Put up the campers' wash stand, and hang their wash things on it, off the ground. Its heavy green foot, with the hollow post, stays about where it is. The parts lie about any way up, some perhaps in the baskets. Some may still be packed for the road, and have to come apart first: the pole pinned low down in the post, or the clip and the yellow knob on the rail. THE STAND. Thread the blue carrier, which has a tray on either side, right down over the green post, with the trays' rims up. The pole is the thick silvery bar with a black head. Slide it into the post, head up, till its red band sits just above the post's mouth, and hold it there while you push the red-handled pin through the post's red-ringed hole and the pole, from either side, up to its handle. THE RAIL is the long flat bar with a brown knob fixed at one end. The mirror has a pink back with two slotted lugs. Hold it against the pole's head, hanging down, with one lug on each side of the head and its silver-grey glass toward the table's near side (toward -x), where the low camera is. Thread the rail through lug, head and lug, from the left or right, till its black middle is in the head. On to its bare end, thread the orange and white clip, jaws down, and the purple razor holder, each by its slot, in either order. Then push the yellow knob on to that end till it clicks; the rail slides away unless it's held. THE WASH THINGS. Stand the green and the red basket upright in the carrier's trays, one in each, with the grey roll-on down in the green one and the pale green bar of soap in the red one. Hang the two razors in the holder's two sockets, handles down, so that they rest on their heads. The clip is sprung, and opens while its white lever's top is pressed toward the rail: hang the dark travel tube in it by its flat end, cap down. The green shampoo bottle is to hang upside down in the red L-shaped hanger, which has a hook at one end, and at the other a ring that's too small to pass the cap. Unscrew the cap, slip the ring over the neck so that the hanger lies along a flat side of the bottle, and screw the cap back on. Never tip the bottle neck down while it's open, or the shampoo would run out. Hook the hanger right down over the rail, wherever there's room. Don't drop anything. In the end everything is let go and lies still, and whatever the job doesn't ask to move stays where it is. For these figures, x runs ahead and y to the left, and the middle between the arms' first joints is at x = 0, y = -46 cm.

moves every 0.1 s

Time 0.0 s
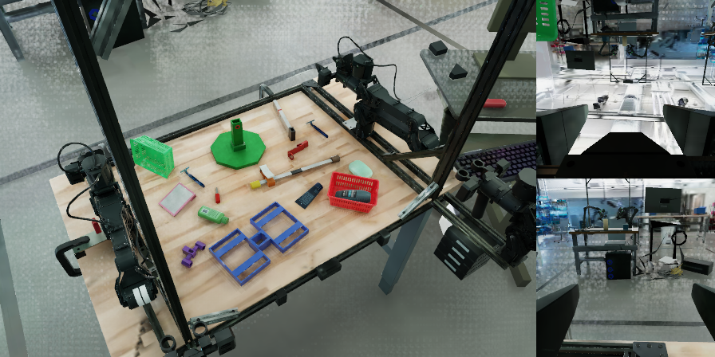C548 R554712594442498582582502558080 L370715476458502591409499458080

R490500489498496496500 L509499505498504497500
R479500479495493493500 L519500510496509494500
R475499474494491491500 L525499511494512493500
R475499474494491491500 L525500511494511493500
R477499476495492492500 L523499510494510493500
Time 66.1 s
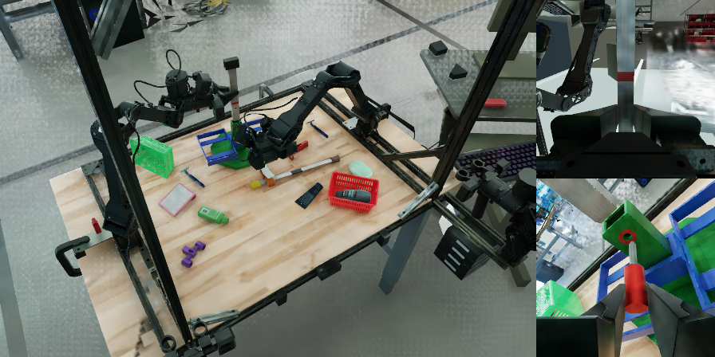C548 R480733505435537566566570526015 L477695521593499537463499593014

L500508500
L500507500
L500506500
L500506500
L500505500
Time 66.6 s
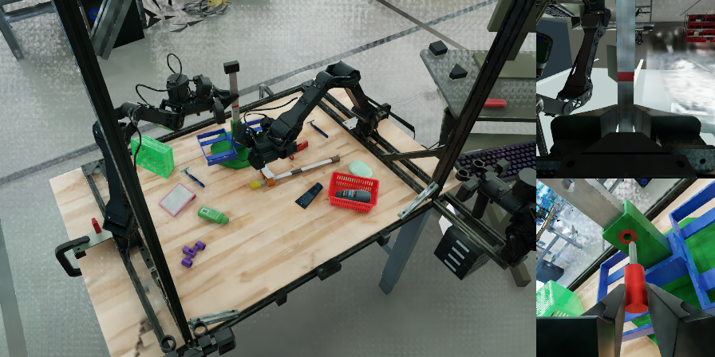C548 R480733505435537566566570526015 L476698521593499537463499593014

L500505501
L500506501
L500505500
L499504500
hold
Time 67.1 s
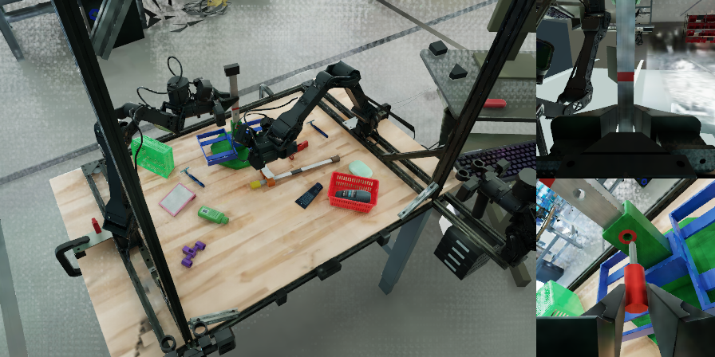C548 R480733505435537566566570526015 L476700521593499537463499593014

hold
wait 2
L500507500
L500514500
L501518500
L501517500
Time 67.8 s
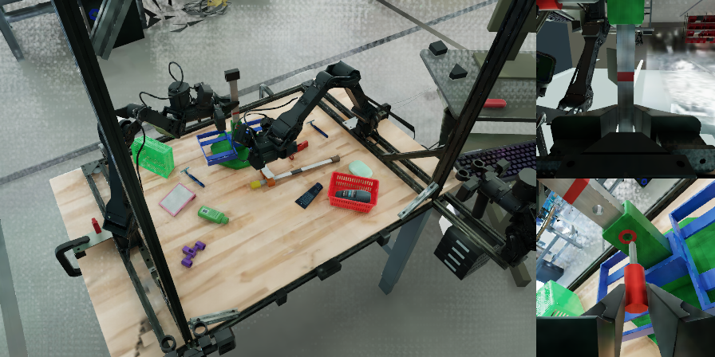C548 R480733505435537566566570526015 L476705521593499537463499593014

L501514500
L500509500
L501507499
L501508500
L500507500500499500490
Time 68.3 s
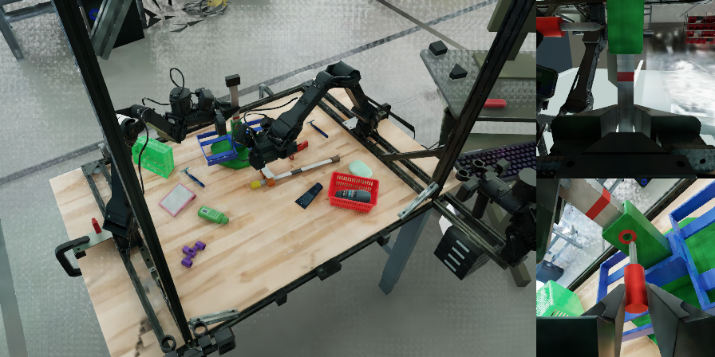C548 R480733505435537566566570526015 L476710521593499537463499593014

L500506500
L500504500
L500505500
L501505500
L500505500
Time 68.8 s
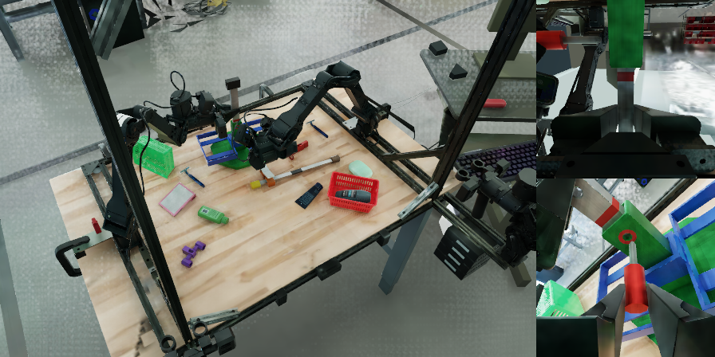C548 R480733505435537566566570526015 L476712521592499538462500592014

L501504500
hold
hold
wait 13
R499499500
R498498500500499501490
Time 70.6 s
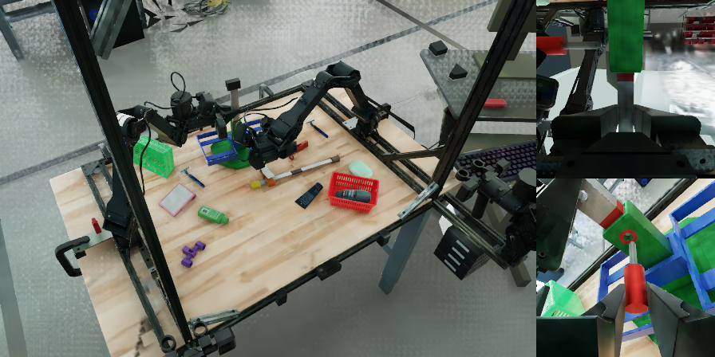C548 R480732505435537566566571526015 L477713521592499538462500592014

R498498502
R497499504
R497500506
R497500507
R498501507
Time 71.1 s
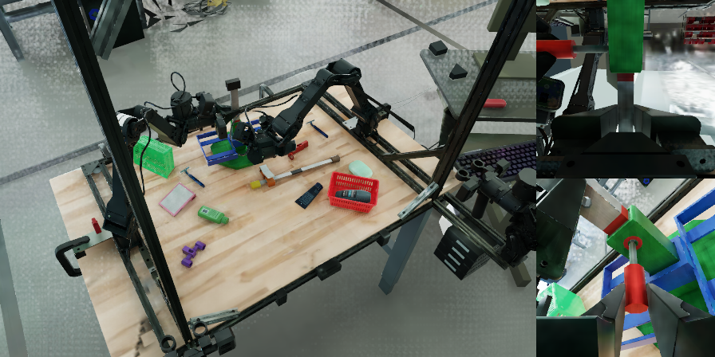C548 R478732507434537565565571526015 L477713521592499538462500592014

R498501507
R499501504
R499501504
R499501504
R498500505
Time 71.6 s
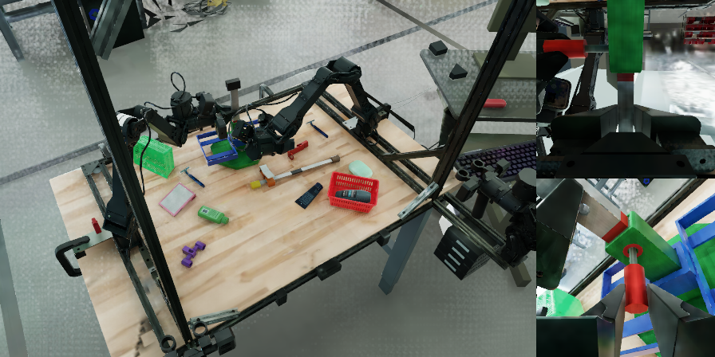C548 R478732509434537565565571526015 L477713521592499538462500592014

R498500505
R498500505
R499501503
hold
hold
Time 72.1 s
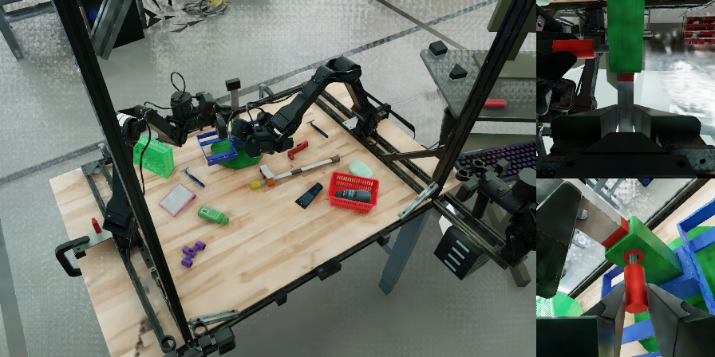C548 R477732511434537565565571526015 L477713521592499538462500592014

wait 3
R500501502
R499501504
R498500506
R497499505
R498500505
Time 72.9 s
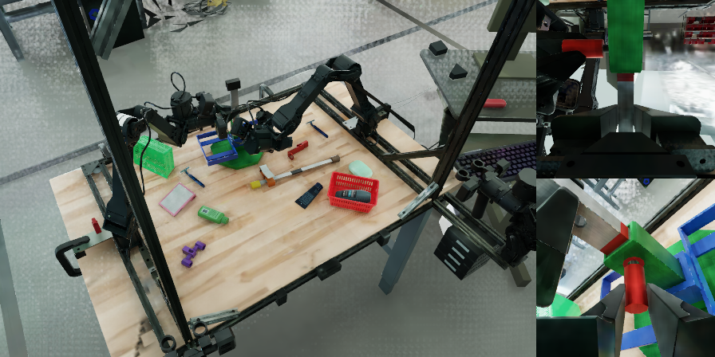C548 R476732513434537565565571526015 L477713521592499538462500592014

R499500503
R499500504
R498500505
R498500504
hold
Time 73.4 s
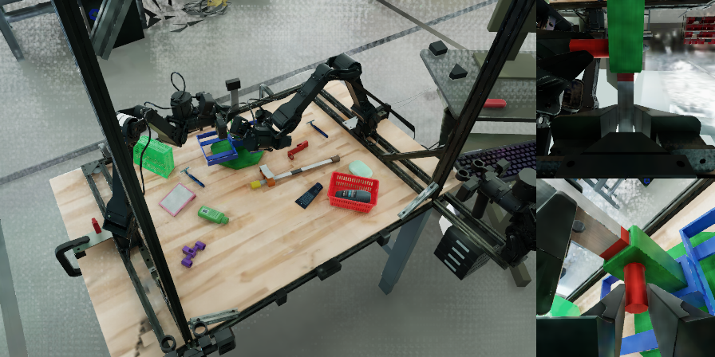C548 R475732514434537565565571527015 L477713521592499538462500592014

hold
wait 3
R500500501500500500514 L500499500501500500514
R500500501499500500510 L500499500500500500510
R500500501500501500508 L500500500500500500508
L500503499
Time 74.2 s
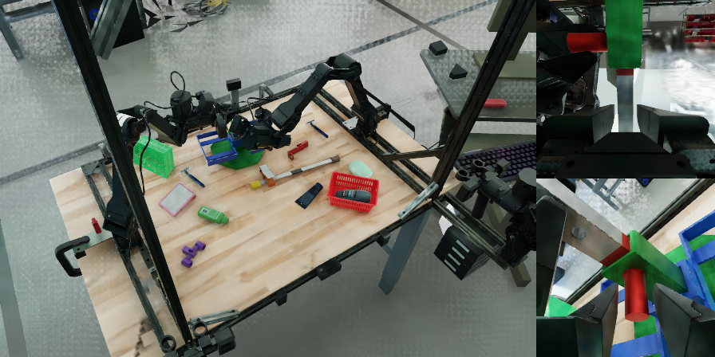C548 R475732515434537566566571526024 L477712521592499538462498592023

R500500498 L500503499
L500502500
R509496489500499500500 L500502500
R518491479500498500500 L500503499
R522490470502494498500 L491503494
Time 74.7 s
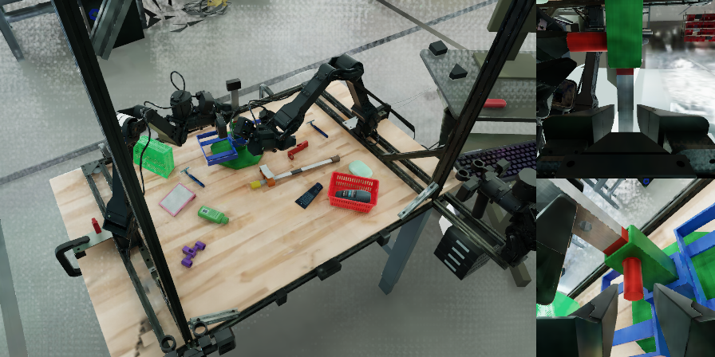C548 R480730510433537565566570528024 L476712521592499538462498592023

R521490470505492496500 L481504490499499501500
R515493475505492496500 L481505491
R514493477506491496500 L482505483498498504500
R515494475507490496500 L479507475498496506500
R515495475507489495500 L479508474498495507500
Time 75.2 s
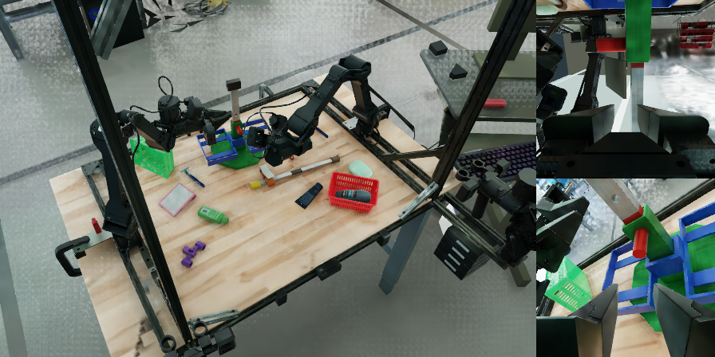C548 R488726498426536557565562545024 L467713512591504541459497591023

R514495478507490495500 L481508474498494508500
R515495479507490495500 L482509470497493509500
R517495478508490495500 L482510468497492510500
R510497487505494497500 L489506481498495506500
R510496488505493497505 L489507480498496506500
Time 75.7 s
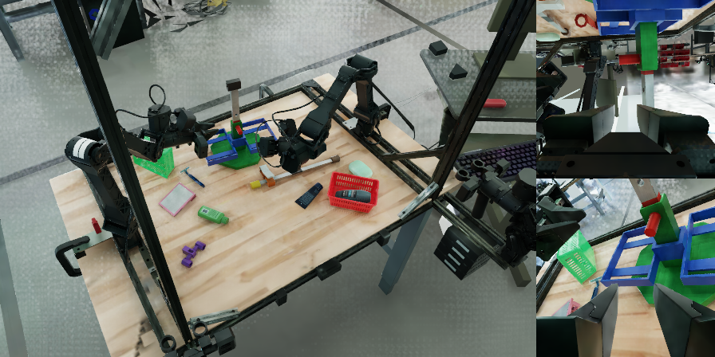C548 R494724490421536550562551560024 L459716501585517550450493586023

R513496485506492496505 L484507473497494508500
R517495480508489495500 L481511467496492510500
R510497487505493497500 L488507481498495506500
R510497488505494497500 L489506480498496506500
R513496486507492496500 L485506473498494508500
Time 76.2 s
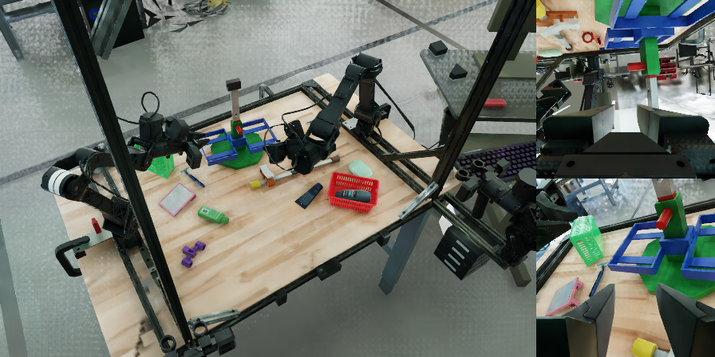C548 R500722483417536543556540573029 L452717488577528557443489582023

R517494482508490496500 L482510467497492510500
R511497489505494497500 L488508481497495506500
R510498491505494497500 L488507481497495506500
R513497489507492496500 L485507474497494508500
R517496485509490496500 L481511468497492510500
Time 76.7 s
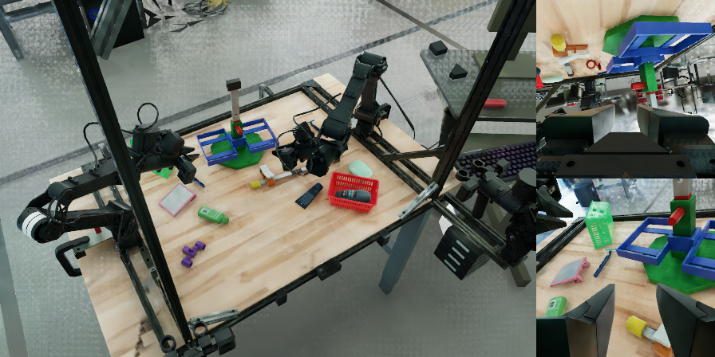C548 R507720477414537536547528584029 L445720475565541564437483576023

R511497491506493497500 L487508480498495507500
R513497490507492497505 L488507481497495507500
R518496487511489495505 L485508474496494508500
R515496488508491496500 L488508480497495507500
R515496489509491496500 L494504494499497503500
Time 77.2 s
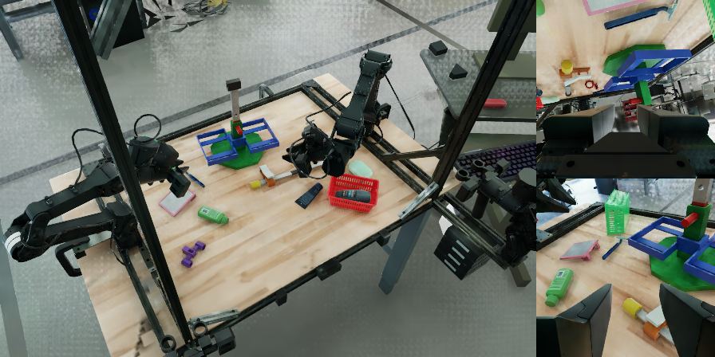C548 R513717472412538528535513593033 L439722465555549568432479570023

R518495489511489495500
R523495486514485494500 L500502500
R522495487515485494500 L500502499
R521496489515486494505 L500502499
R521496489514487494505 L500502500
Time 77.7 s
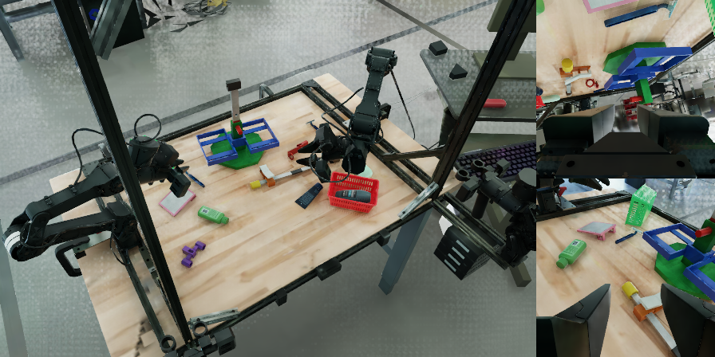C548 R523715467411541517513487598036 L439722465555549568433478571023

R520496491514486494505 L499503500
R520497491515486494500 L499502500
R519498493515486495500 L500503500
R518497494515486495500 L500503500
R518498494515486495500
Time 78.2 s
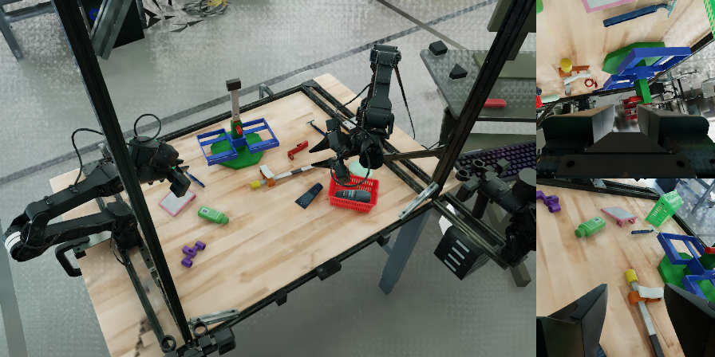C548 R532713464412547507487463592039 L439722465555549568432478570023

R517498494515486495500 L500502499
R517500495515486495505 L500502499
R516499496514486495505 L499503500
R516500497515486495500 L499502500
R516501498515486496500 L500503500
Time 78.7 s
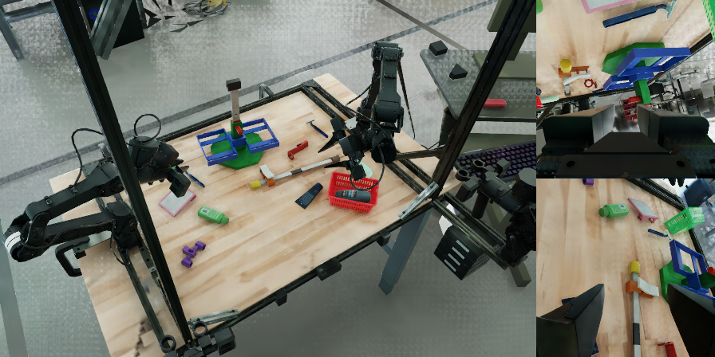C548 R539712462416554499463444574044 L439722465555549568432478570023

R515501498515486496500 L500502500
R514501498515486495500
R513502498515486495505 L500502500
R513502498515485496505 L500502499
R513503499514485496500 L500502499
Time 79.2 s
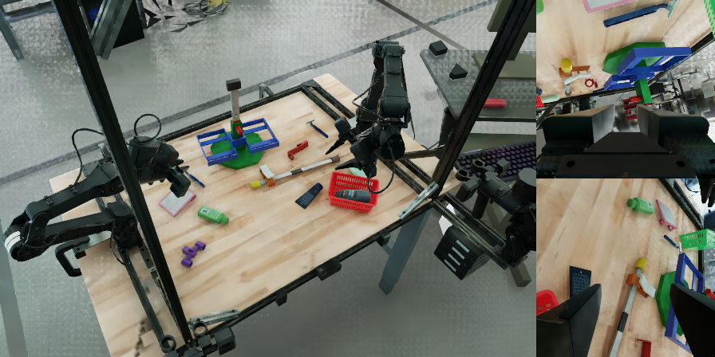C548 R545712461420560495445432549048 L439722465555549568432478570023

R514504499514485496500 L499502500
R513505499514485496500 L499502500
R513505500515485496500 L500502500
R512505500514485495500 L500503500
R512505500514485495500 L500503500
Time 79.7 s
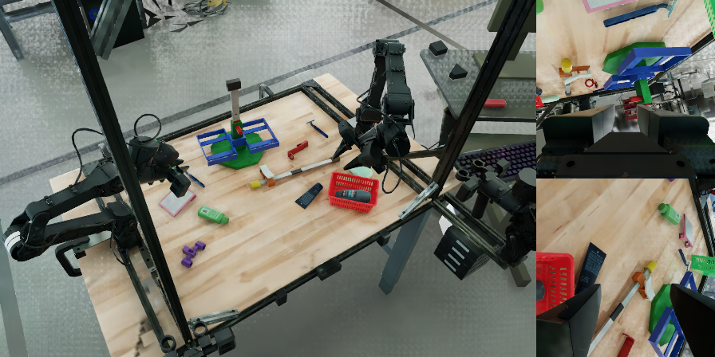C548 R551715461428569491430429513049 L439722465555549568432478570023

R511506499512485496505 L500502499
R509505499511487497505 L499502500
R507504500509490497500 L500502500
R505502500504495498500 L499503500
R504502500503496499500 L500502499
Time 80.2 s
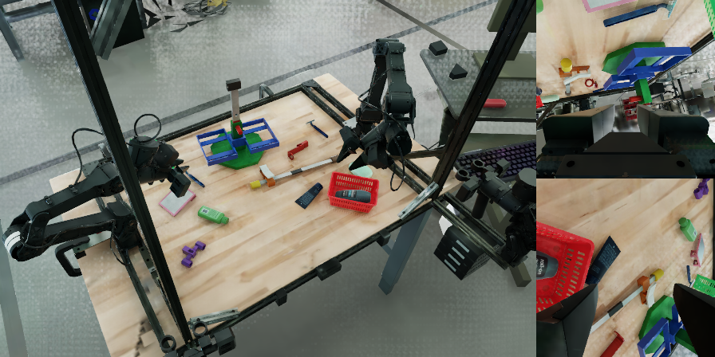C548 R554717460434574489426433490053 L439722465555549568432478570023

R504503500504495499500 L500502499
R505503499505493498500 L499503500
R505503499506493498500 L500502500
R505504500506493498500 L500503500
R504502500503496499500 L500502499
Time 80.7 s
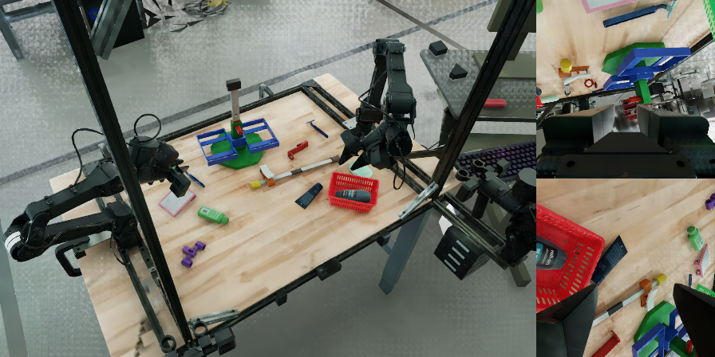C548 R556718460437577489426436479053 L439722465555549568432478570023

R502501499 L500502499
L499502500
L499502500
L500503500
L500503500
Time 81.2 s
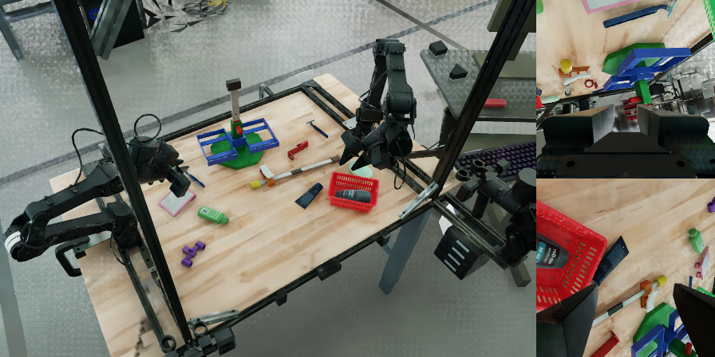C548 R556718460437577489426437476053 L439722465555549568432478570023

hold
hold
L499503499
hold
hold
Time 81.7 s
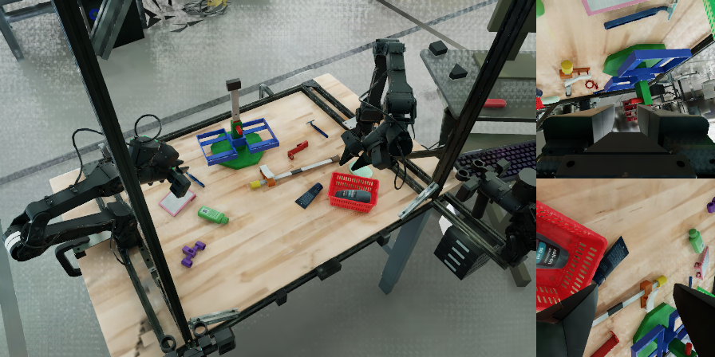C548 R556718460437577489426437476053 L439723465555549568432478570023

R504504500505494498500
R508507500510487496500
R511511500513483495500
R510512501513483494500
R510512501512484494500
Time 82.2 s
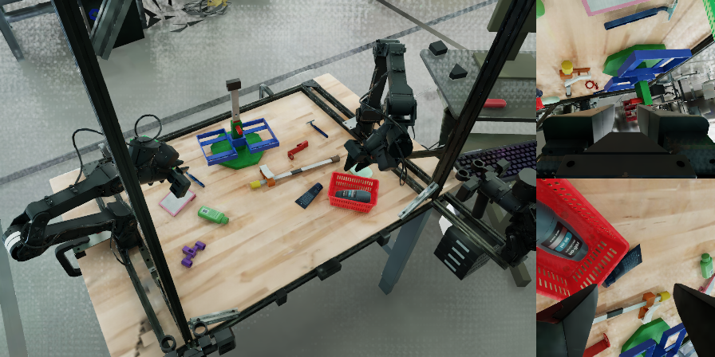C548 R560722460446583489430448451053 L439723465555549568432478570023

R510513501511484494500
R510514500511483494500
R510514501511483494500
R511515500511483494500
R511517500511483494500
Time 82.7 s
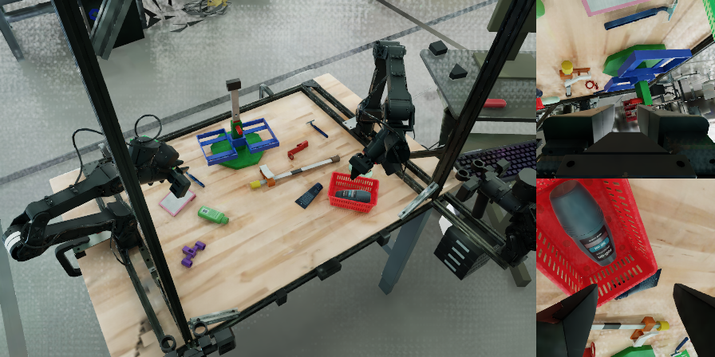C548 R565729459458590492444467424053 L439723465555549568433478570023

R511517500510483493500
R511517501510482493500
R511519500509482492500
R510519500509483492500
R507512501506490495500
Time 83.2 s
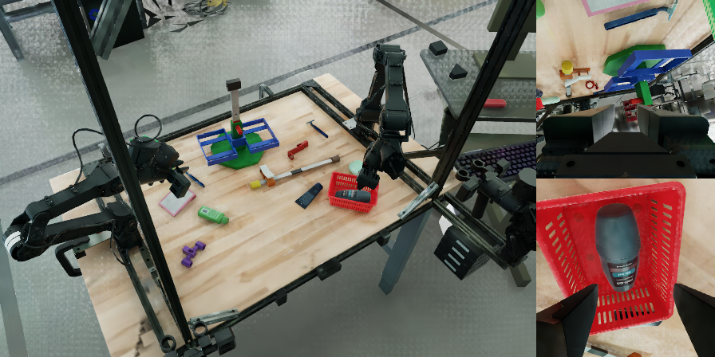C548 R571738459472596496465486407053 L439723465555549568433478570023

R505511501504492496500
R506511500504491496500
R506512500504490495500
R505509501503492496500
R504508502503494497500
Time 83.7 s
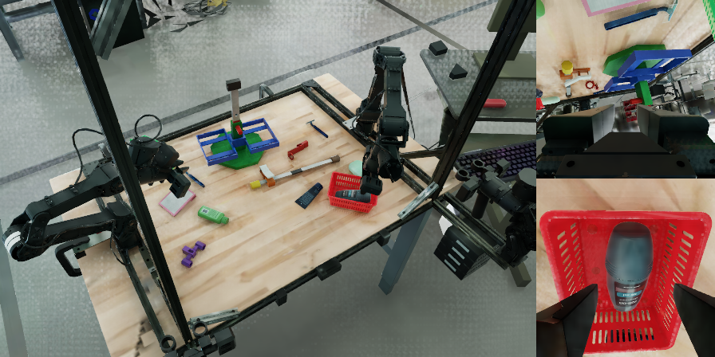C548 R573743459479598498477493403053 L439723465555549568433478570023

R503507502503495498500
R502506500502496498500
R502506501502497498500
R503505501502497498500
R503506501502496498500
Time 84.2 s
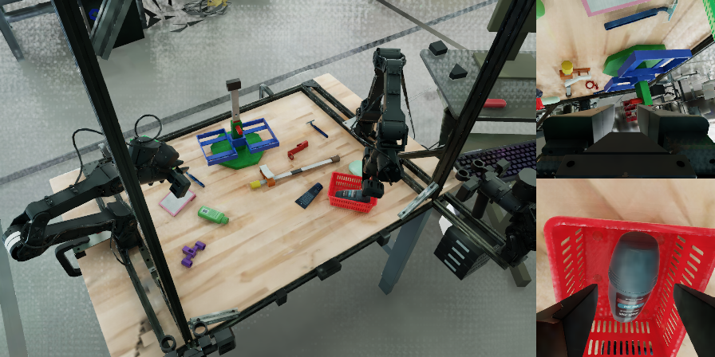C548 R575746459482598500483497401053 L439723465555549568433478570023

R502504500501497498500
R501502501
R501501501
hold
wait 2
R498502500500503498500
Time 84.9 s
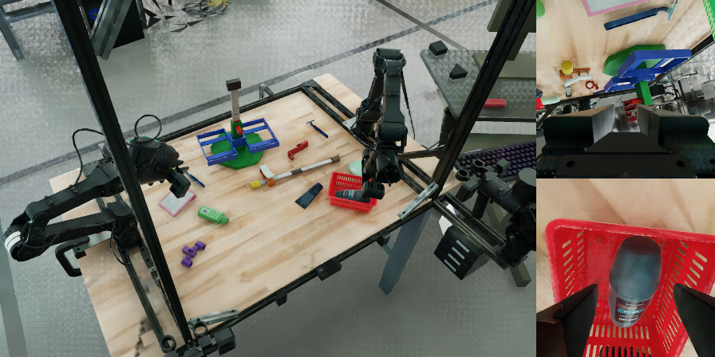C548 R575747459484599500485498401053 L439723465555549568433478570023

R495503500500507495500
R493507500500510494500
R493510500500511494500
R495515500500508495500
R497518500500504497500
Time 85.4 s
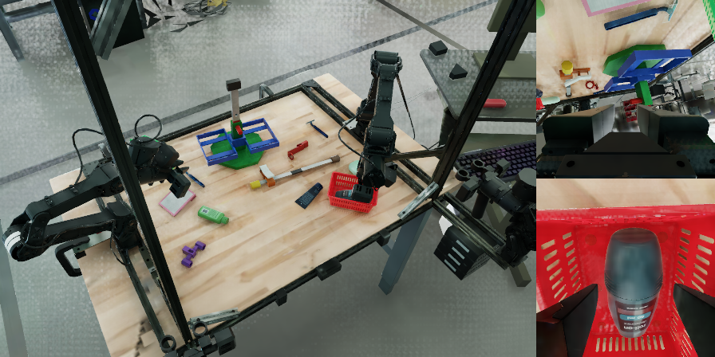C548 R572751459492600502470500404053 L439723465555549568433478570023

R499516501
R500513501
R500507500500500500460
R500503500500500500460
R500500501500500500460
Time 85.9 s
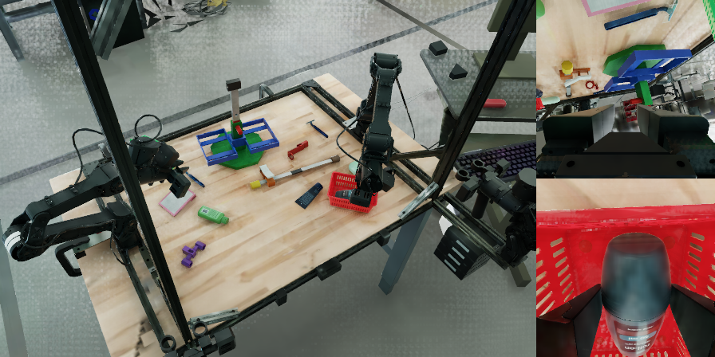C548 R572756459493600502470500405045 L439723465555549568433478570023

R500500501500500500460
R500501501501500500460
R500491501
R500481500
R501470501
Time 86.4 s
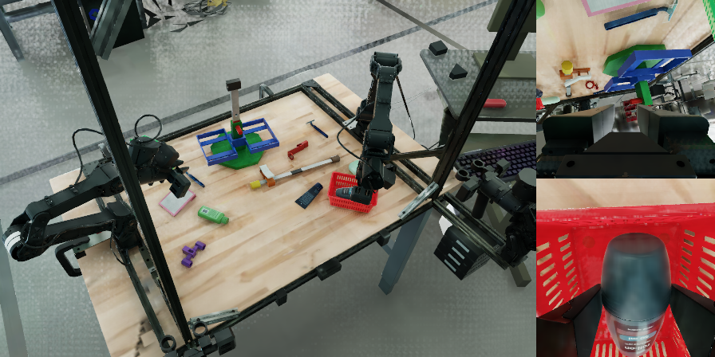C548 R572751459493600502470500405045 L439723465555549568433478570023

R500464501
R500467501
R500473500
R500485500
R500495500
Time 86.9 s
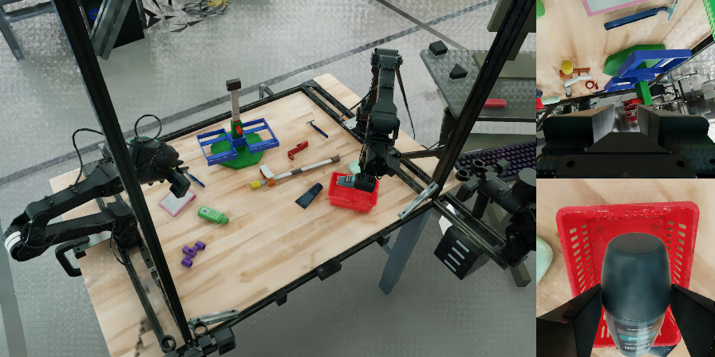C548 R572739459493600503470500405045 L439723465555549568433478570023

hold
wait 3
R492493494496503496490
R485485489492506493490
R478480485488509490490
R476479482487509489490
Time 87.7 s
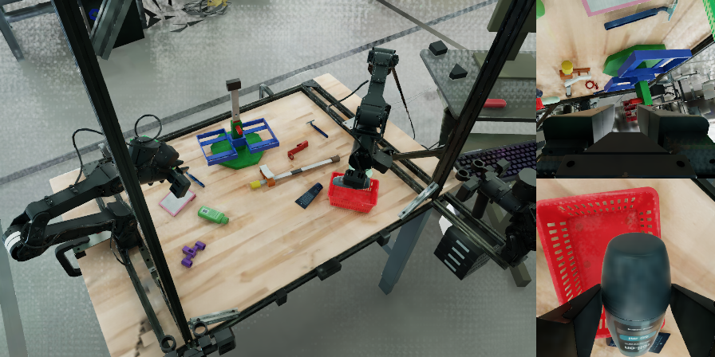C548 R565733455503600492461493408045 L439723465555549568433478570023

R474480481487510488490
R473482480486511489490
R474485481487511488490
R473486480487511488490
R474488480486510488490
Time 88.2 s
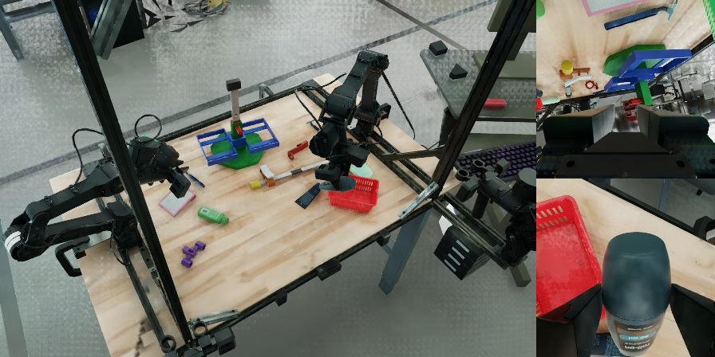C548 R552725445519593467442483420045 L439723465555549568433478570023

R473491480486510489490
R473493480486511489490
R473495480487511488490
R472498480487511488490
R473499480487510488490
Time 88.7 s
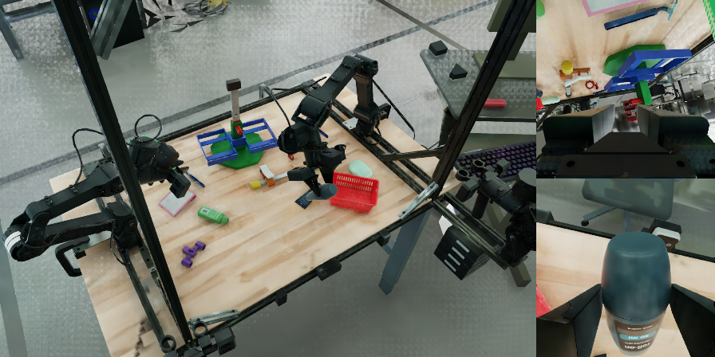C548 R538723435527578443424481438045 L439723465555549568433478570023

R473502480486510488490
R472502480486510489490
R472506480486511489490
R472508481487511488490
R472511481487510487490
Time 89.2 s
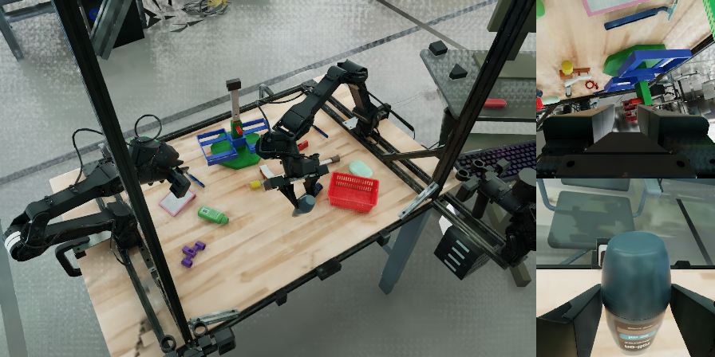C548 R524727425527556422410485458045 L439723465555549568433478570023

R472512480487510488490
R472514481486510489490
R473514482487510489490
R483510489492507492490
R486510491494505494490
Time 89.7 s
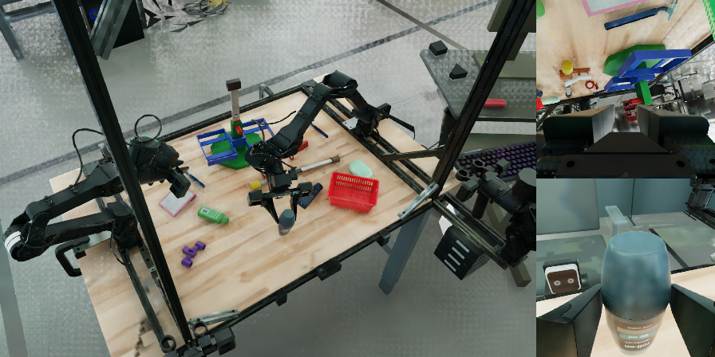C548 R512733418521536409403495475045 L439723465555549568433478570023

R486510491493505496490
R486513491493505495490
R492508495496503496490
R496507498498501498490
R497508498
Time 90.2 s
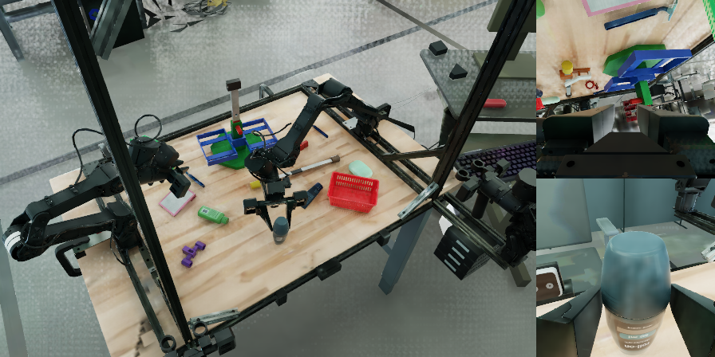C548 R508738415518528406402499481045 L439723465555549568433478570023

R498508498499501500490
R497507499
R499505499
R500504500
R500504500
